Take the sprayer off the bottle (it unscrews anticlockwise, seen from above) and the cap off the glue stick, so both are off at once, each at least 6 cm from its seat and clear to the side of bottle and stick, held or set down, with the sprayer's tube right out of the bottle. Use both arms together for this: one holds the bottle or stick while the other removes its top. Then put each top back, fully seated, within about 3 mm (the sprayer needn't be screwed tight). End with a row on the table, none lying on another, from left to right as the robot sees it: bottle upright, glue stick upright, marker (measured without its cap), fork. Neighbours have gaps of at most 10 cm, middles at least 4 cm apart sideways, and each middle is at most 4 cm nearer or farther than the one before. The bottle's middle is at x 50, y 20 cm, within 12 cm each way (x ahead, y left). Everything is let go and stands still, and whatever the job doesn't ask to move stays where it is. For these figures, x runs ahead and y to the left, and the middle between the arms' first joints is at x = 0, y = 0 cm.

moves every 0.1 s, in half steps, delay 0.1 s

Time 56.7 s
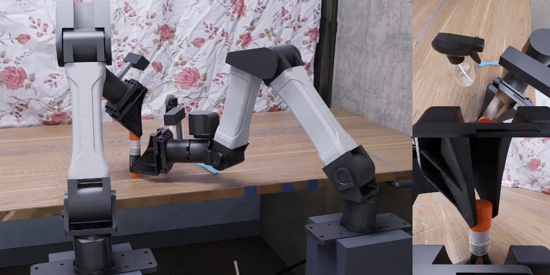C515 R453599556403507522522501597023 L458575558566567535546501411023

R690870344395500374490 L529374529545510487490
R690870342395500374490 L521430516527508493490
R690870342395500374490 L514466510516504496490
R690870342395500374490 L510478509513504499490
R690870344395500374490 L510478509513502499490
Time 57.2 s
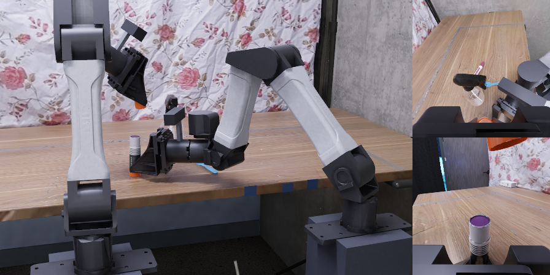C515 R453599556403507522522501597023 L461559561571555543543514411023

R690870344395500374490 L510478509513502499490
R690870342395500374490 L508478510513502499490
R690870344395500374490 L508478508513502499490
R690870342395500374490 L508478508511502499490
R690870344395500374490 L508480508511502499490
R690870344395500374490 L508478508511502499490
R690870344395500374490 L508478508513502499490
R690870344395500374490 L508480508513502499490
R500500500500500500490 L500500500500500500490
hold
R500508500
R500520500495500495490
R500520500495500495490 L504498501
R500520500495500495490 L489518524495490503490
R500520500495500495490 L475536547491478504490
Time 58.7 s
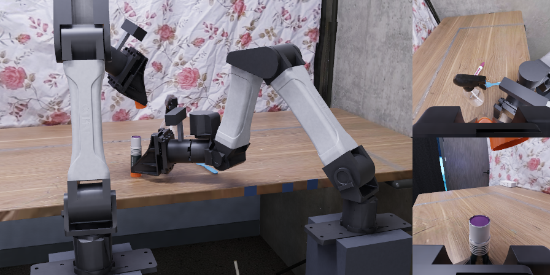C515 R454599555403507522523501597023 L461559561571555543543515411023

R500520500495500495490 L457568575482460505490
R500520500495500495490 L442594598476448506490
R499510502499500498533 L437612618476438506490
R499502502500500500533 L436614628478432506490
R500500500502500501531 L440606622482432505490
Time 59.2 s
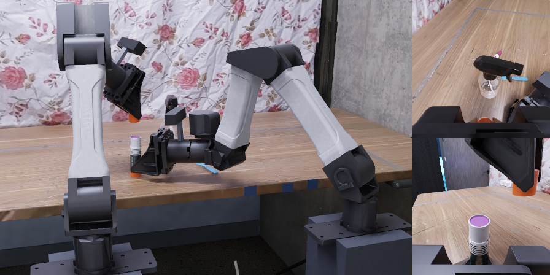C515 R454599555403508522523502597035 L454573573560564549561503421023

R498494499503500503510 L444596615488436505490
R513474497509498506500 L457582598495446503490
R529456493514496510500 L468572587501456502490
R558446485512496509500 L482574557501470502490
R579428478511494511500 L494582536501482502490
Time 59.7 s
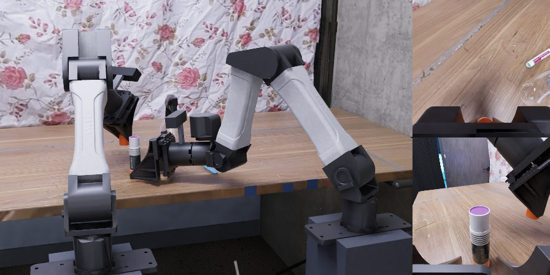C515 R456602554403510522522502597055 L445592589541571557583498444023

R585402484504496516519 L502576521500490500490
R580386489500496523519 L505576512500494500490
R587388507508498525510 L505576504498494499490
R604402522515498523500 L506574500496494501490
R614452560518504509500 L506560502496496501490
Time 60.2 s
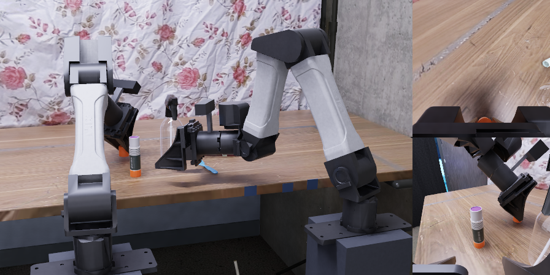C515 R474593553403508524524507597075 L444600591538571559585498447023

R616492585519508499500 L505546504
R593504585516512496500 L506542502498496499526
R573512576508512494500 L506542502498496499526
R523514560504510495500 L506542500496496499525
R484508550503508497500 L507542498
